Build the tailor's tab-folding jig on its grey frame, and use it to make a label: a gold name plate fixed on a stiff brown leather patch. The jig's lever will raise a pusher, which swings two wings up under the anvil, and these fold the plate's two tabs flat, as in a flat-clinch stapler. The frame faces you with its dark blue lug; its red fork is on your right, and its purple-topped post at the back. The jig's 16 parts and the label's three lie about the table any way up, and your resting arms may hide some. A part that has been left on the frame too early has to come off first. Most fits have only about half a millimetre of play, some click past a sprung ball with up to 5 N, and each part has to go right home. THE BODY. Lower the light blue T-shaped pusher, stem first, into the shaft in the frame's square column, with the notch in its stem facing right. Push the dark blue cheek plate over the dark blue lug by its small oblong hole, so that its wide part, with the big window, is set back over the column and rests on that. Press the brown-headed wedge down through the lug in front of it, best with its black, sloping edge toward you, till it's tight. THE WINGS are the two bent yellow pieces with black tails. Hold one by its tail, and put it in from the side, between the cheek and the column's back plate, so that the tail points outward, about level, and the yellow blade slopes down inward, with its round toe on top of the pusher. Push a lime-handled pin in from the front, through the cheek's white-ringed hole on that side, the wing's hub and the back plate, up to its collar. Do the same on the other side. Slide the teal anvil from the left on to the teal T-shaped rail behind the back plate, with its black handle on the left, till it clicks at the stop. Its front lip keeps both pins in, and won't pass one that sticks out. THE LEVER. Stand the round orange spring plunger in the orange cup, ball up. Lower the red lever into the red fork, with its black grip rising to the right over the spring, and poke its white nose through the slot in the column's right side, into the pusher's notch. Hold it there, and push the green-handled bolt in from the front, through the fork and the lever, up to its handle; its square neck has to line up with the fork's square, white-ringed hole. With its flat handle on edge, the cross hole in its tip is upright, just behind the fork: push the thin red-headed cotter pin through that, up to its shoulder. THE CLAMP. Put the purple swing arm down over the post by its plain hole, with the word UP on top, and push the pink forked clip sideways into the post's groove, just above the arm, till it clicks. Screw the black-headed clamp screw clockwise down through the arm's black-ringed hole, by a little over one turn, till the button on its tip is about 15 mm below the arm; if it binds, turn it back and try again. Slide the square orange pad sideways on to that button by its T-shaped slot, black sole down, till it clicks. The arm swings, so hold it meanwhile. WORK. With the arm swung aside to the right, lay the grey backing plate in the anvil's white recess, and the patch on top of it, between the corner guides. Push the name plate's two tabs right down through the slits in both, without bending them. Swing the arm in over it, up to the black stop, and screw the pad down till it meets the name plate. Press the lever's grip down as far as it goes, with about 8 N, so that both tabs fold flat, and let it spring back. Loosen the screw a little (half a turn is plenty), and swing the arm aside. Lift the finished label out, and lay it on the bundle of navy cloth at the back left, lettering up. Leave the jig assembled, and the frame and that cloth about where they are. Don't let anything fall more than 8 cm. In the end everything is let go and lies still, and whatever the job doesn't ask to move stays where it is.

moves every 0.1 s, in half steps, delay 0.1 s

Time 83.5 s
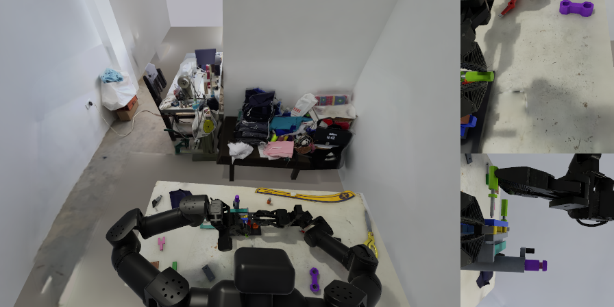C551 R528762366400492499499496600010e625731299 L523760346550587499413550498013e410708318

hold
R498502499
R496506501
R496506501
R498504499
hold
hold
hold
R500504500
R500504500
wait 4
L500500506
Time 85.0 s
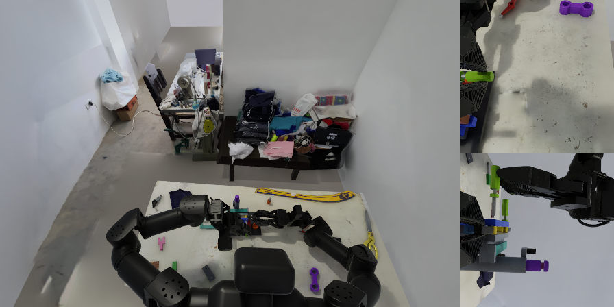C551 R528762366400492499499496600010e624732299 L523760346550587499413550498013e410708318

L501500511500498500490
L501500513
L499500510
L499500512
L499500512
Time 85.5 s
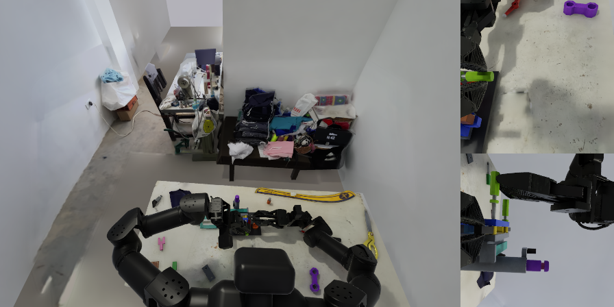C551 R528763366400492499499496600010e624732299 L523760349550587500413550497013e410708319

L501500513
L501500511
L499500512
L498500516
L497500518
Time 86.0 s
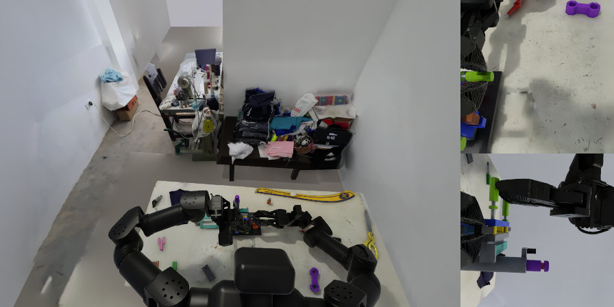C551 R528763366400492499499496600010e624732299 L523760351550587499413550497013e411708320

L498498514
L498498514
L498500516
L500500516
L500500516
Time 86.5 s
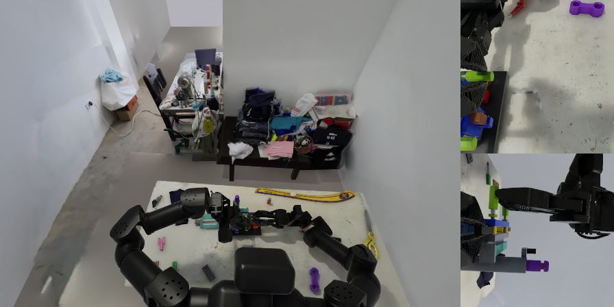C551 R528762366400492499499496600010e624732299 L523760354550587499413550497013e412708321

L498500514
L498498508
L500498508
L500500508
L498500508
L498498508
L500498508
L500500508
R500500500500500500514 L498498506502498501514
R500500500500500500511 L499498504500498500511
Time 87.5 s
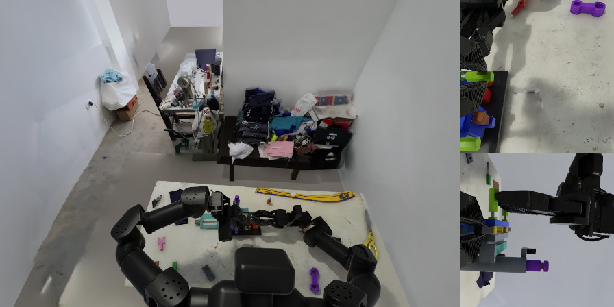C551 R528762366400492499499496600010e624732299 L523760355550587499413550497013e413708321

R500500500500500500509 L499498502500500500508
hold
R515500498 L490484497
R532502498 L480468497
R559508512495508496516 L456442502495488496514
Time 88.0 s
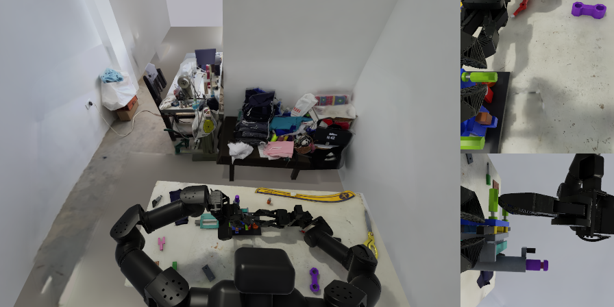C551 R530762366400492499499496600020e625731298 L522758355550587499413550497021e411707320

R577512523490514491516 L438426500487476494514
R585526552480532476512 L402452510475456491510
R582538580473548463505 L375486518464444486500
R584540579477548456500 L362528520461438485500
R581542574482548452500e544444467 L368552522461438483500
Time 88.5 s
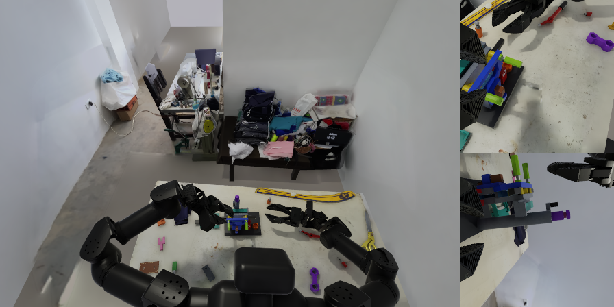C551 R549771380405515527529511595035e636722292 L499747358559581500427553457034e397699303

R570536561489542456500e533458472 L375578516457438482500
R558528547496536462500 L382594513455436482500
R537526531498524468500 L394606510455438482500
R516512523500516477500 L399612512457442484500
R505504512501508490500 L406602516461454489500
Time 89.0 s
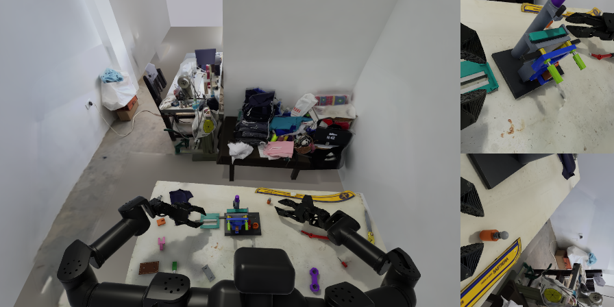C551 R565782394431549554562501578036e643712288 L470766365571570510475538411034e390694285

R496496501 L411588523466462495500
L435562524475474499500
L456546517481484501500
L483522508490492499500
L494512498
